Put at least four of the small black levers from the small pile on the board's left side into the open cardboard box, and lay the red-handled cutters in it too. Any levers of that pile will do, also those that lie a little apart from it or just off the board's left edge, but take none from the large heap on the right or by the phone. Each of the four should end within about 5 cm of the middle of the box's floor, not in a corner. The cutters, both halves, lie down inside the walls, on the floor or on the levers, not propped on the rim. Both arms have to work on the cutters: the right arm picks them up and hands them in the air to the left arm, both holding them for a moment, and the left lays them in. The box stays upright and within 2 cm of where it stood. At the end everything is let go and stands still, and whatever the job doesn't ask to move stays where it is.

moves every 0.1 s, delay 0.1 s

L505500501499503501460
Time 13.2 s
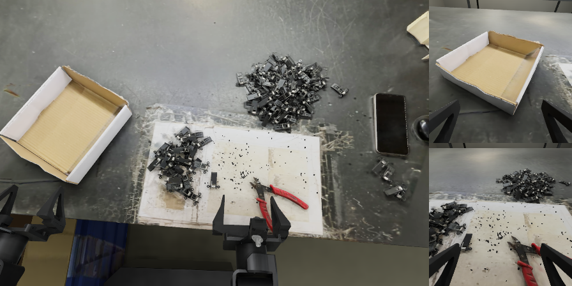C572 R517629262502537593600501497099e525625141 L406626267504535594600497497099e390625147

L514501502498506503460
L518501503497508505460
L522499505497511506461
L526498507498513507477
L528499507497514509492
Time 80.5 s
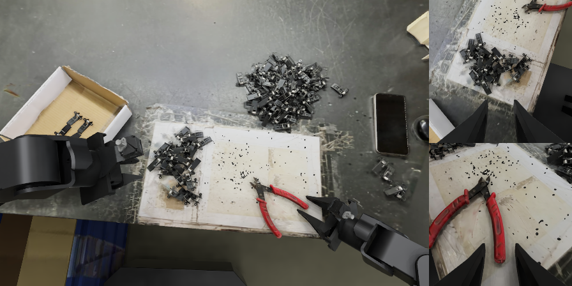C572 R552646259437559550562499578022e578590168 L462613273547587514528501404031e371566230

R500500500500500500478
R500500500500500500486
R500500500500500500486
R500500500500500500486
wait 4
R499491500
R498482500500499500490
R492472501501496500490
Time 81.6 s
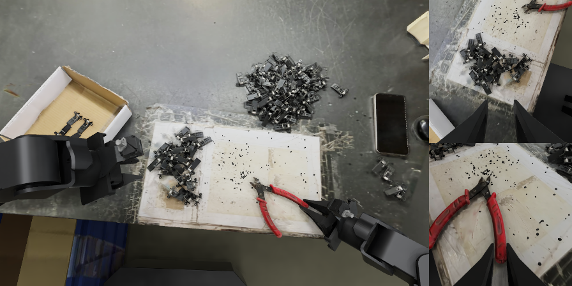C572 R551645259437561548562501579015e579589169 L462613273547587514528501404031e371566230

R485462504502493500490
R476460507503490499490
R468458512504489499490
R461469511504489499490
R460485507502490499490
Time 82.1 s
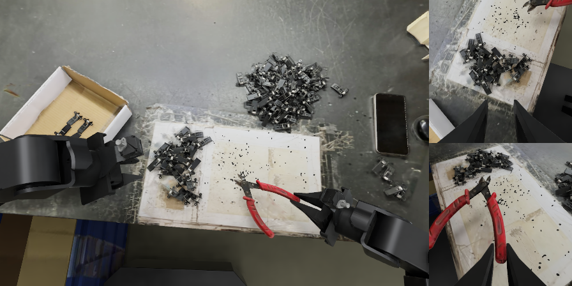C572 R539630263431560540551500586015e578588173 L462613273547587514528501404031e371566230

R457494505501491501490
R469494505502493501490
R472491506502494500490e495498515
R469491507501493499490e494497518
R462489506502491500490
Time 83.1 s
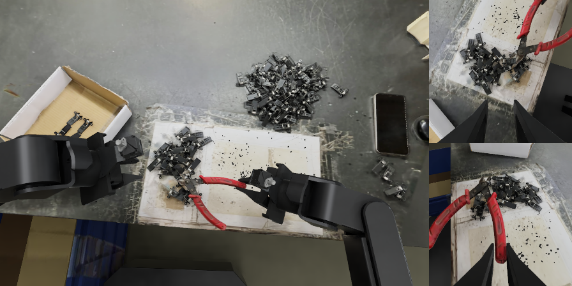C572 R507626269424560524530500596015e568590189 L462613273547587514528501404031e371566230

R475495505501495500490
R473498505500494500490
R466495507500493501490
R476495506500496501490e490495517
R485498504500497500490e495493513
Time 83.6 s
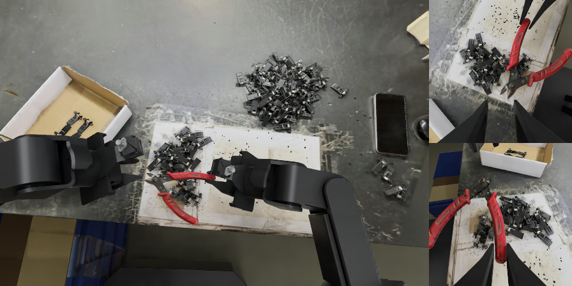C572 R494624272421559517520499598015e562591198 L462613273547587514528501404031e371566230

R489500503500497498490
R487497505500497499490
R484496505500497500490
R489499503
R493500502500498500490
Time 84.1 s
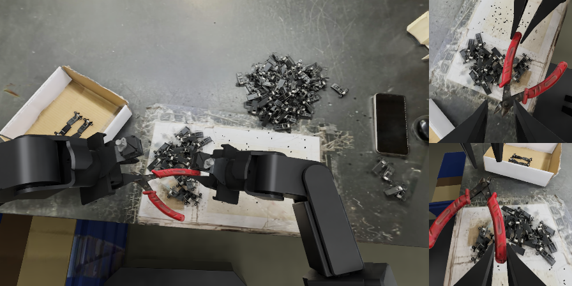C572 R486623274420559513516500599015e558589203 L462613273547587514528501404031e371566230

R495499502
R492498503
R492498502500498500490
R492498501e498493508
R493497503501499500490e499492508
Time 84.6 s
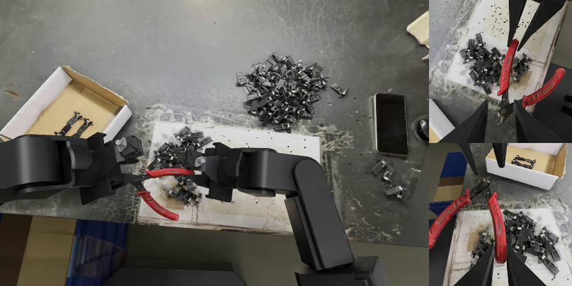C572 R483623274420559511513500599015e556589205 L462613273547587514528501404031e371566230

R498498501
R501499501
R502499501
R502499501
R502499501
R502498501
R502499501
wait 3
L503506501
L505513501500501500500
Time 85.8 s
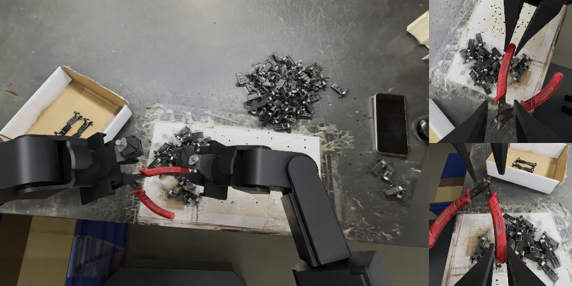C572 R481623274420559510512499599015e555587207 L463613273547587515527501404031e371567230

L506519501
L503519502499500500500
L501515503
L499511504
L500509503499500501500
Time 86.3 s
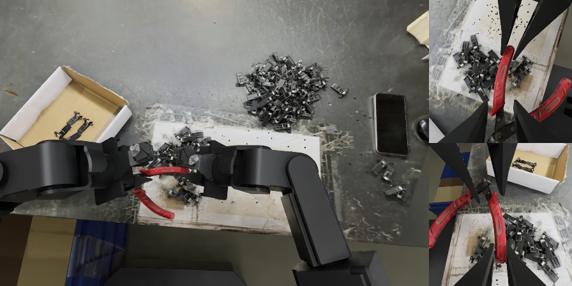C572 R481623274420559510512499599015e555587207 L466619273548587514526501403031e374569230

L501509502
L501509503
L500510502
L500510501500500501500
L499507501
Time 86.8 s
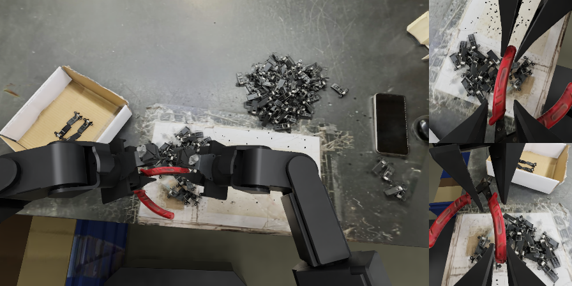C572 R481623274420559510512499599015e555587207 L467622274548587513525501403031e376570231

L498503502
L498502502
L498502502
L498502502
L498502502
L498501502
hold
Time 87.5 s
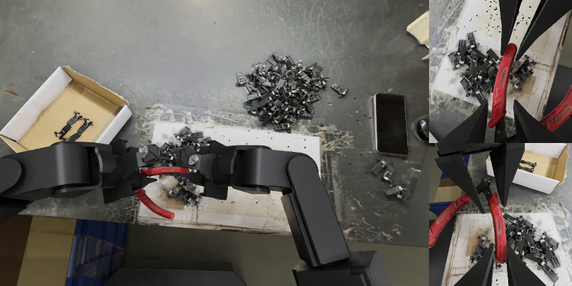C572 R481623274420559510512499599015e555587207 L467624274548587513525501403031e376570231

hold
hold
hold
L500500500500500500469
L500500500500500500469
L500500500500500500482
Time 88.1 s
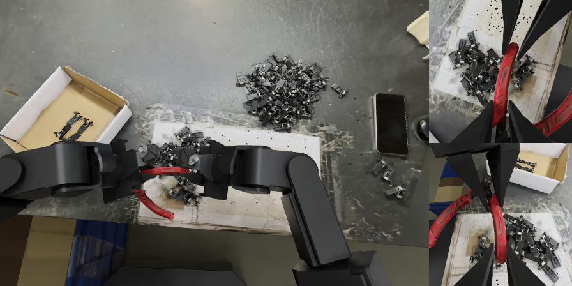C572 R481623274420559510512499599014e555587207 L467624274547587513525501403018e376570231

L500500500500500500483
L500500500500500500483
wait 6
R500500500500500500531
R500499500500500500531
R500500500500500500526
R500501499499500500507
hold
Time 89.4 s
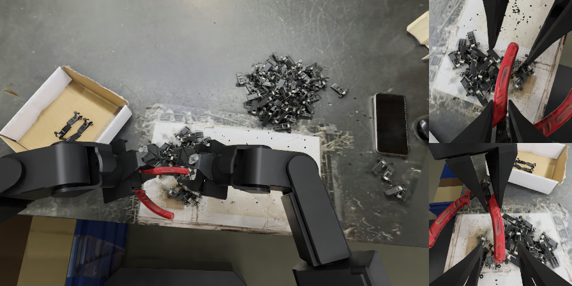C572 R482623275420559510512499599043e555587207 L467624274547587513525501403018e376570231

hold
hold
R506496499
R513491498
R523488498
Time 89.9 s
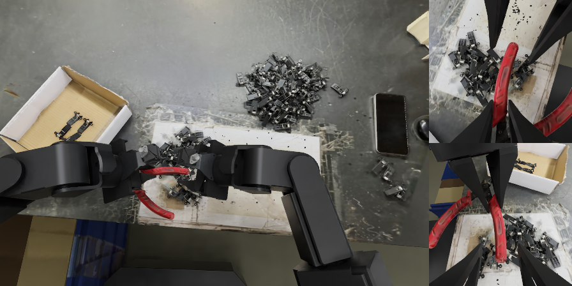C572 R483622274420559510512501599044e557586207 L467624274547587513525501403018e376570231

R527485496
R530486494 L493499504500498500490
R532487492 L486499508500496500490
R524491493 L485500508500495500490
R524492493e519485492 L475500513500492500490
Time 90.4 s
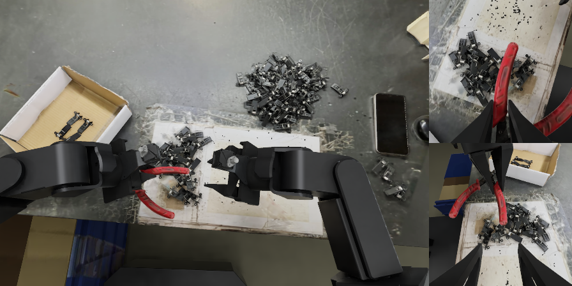C572 R499616271421560511514501599044e567581202 L466624275547587514526501403018e375570230

R526490490e520483491 L465500518499490500490
R526493492 L466500516500491501490
R521493495 L465499518500490501490
R515493494 L465497519500490500490
R515493495 L461497522500488500490
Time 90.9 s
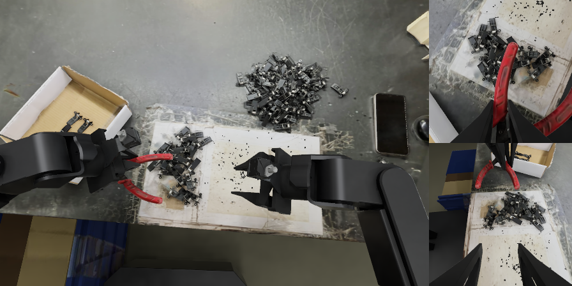C572 R509613267420560509512501599044e574575198 L456624282545587520538501408017e370569228

R517494497 L456498523499487500490
R513494498e510486497 L457497522499487500490
R511494498e509486498 L457496523500487500490e484500490
R511498498501499497500 L468496516500491500490e488501492
R503500498 L467499516500490500490
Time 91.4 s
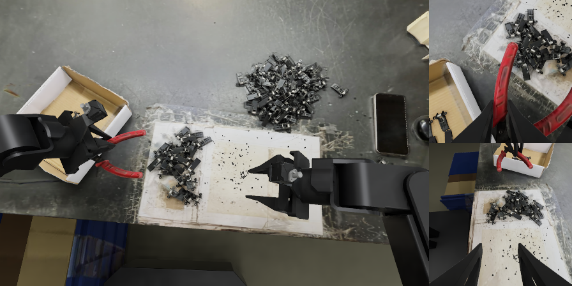C572 R516611266420559510513500599044e578570196 L441622292542587527554500416017e365568226

R497501499 L463500517500489501490
R497500500 L454499521500487501490
R497500500e502492502 L463498516500490501490
R497500500e502491503 L465497516500490501490
L465496518500490500490
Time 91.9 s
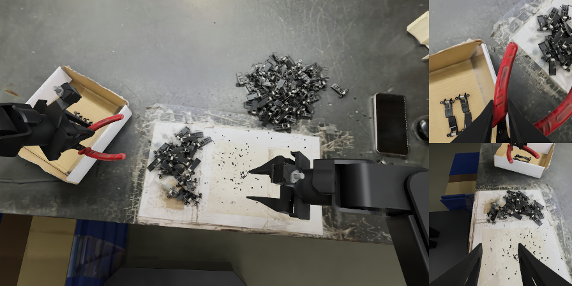C572 R515611266420559510512500599044e578569196 L430623298536588532565501424017e362568224

L457494523500487500490
L463493518500490500490
L464491518501490500490
Re503491501 L463493520501489500490
Re503490502 L458493523501487500490
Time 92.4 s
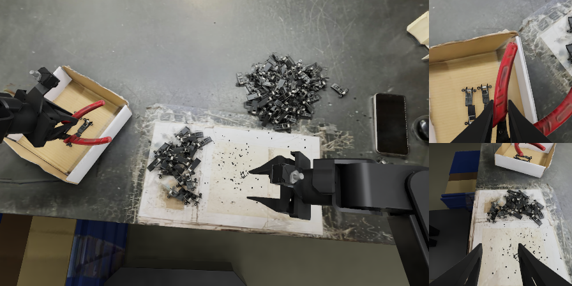C572 R515611266419558510512500599044e579568196 L417624306531588536576500435017e360567224

L458500522501486500490
R499498501 L461507520501487500490e501502499
R499499501 L471521513500492500490
L484527508500496498490
L497526500
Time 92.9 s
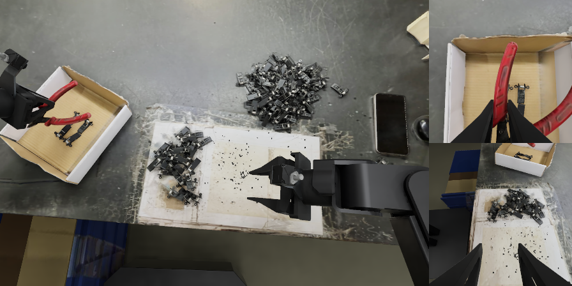C572 R516611265420559509512500599044e579566197 L402628316526586544585501448017e361567225

Re502491502 L499523498
Re503490502 L498518500
R502500498 L497518500
L499517498
L499511498
